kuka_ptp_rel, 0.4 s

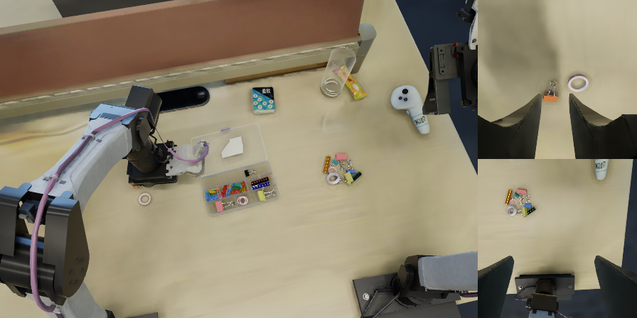R joints -12 86 110 -88 -4 -9, 272 -359 317, 44 -1 -90, -3 -100 0, 87. L joints -20 109 78 -59 11 78, 318 193 58, -7 -19 -98, -99 15 4, 29. Camera 3 43 868, 38 -6 -92, -16 -99 0

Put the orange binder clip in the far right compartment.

L: PTP_REL {A1 5.17, A2 1.38, A3 0.34, A4 -1.20, A5 0.99, A6 9.91}
L: GRIP(28.8)
